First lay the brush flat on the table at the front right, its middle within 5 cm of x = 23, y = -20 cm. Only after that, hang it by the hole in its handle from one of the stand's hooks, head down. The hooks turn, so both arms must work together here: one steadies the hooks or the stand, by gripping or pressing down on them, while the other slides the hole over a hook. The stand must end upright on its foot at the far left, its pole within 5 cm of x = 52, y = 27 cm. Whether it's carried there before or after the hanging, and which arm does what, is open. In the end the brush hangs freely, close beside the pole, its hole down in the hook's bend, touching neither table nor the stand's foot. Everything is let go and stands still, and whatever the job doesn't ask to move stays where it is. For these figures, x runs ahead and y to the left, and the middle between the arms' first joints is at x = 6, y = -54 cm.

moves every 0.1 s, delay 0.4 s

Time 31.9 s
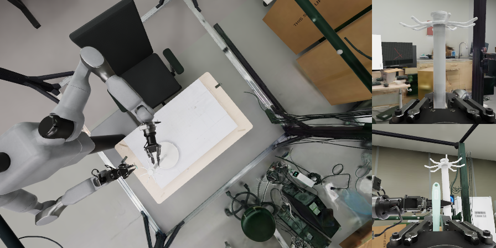C588 R423696196586463535538500407012e281706126 L455688197522501402402500478019e380660335

R505478497501501496490e500511513 L497500498499501500490
R505480498502501497490 L497500498
R504484498501501498490 L499498498
R503485498 L499497497
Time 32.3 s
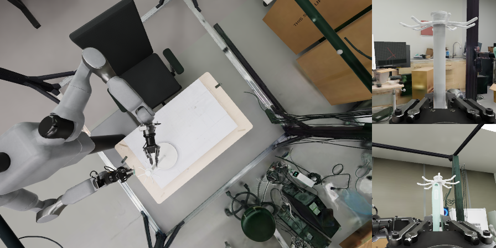C588 R424687192584456531535501406012e281708128 L452690195518501402402500482019e381661335

R502486499501501497490e501507508 L499498498
R503487500e501508510 L499499498
R504491501 L499499499
R505491499 L499500499
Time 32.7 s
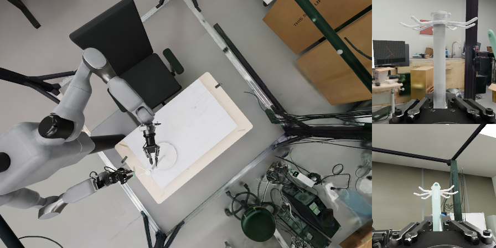C588 R426682192584454529533501406012e281711131 L451692195518501402402499482019e382661335

R505490500 L500501499
R503492499
R501494499e499504506
R501495499e498504506
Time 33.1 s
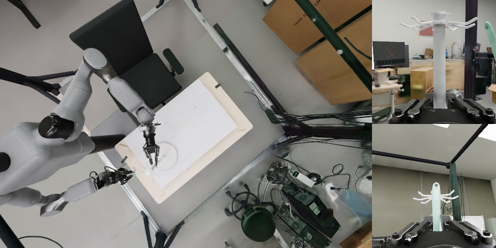C588 R427679192583452528533502406012e282713133 L451692195518500402402500482019e382661334

R500495499
R500495499
R500495499
R500496499
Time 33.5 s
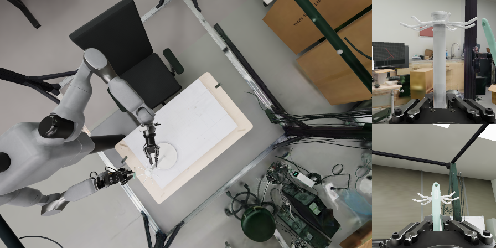C588 R428678192583452528533501406012e282713134 L451692195518499402402500482019e382661334

R500497500
R500497501
R500498501
hold
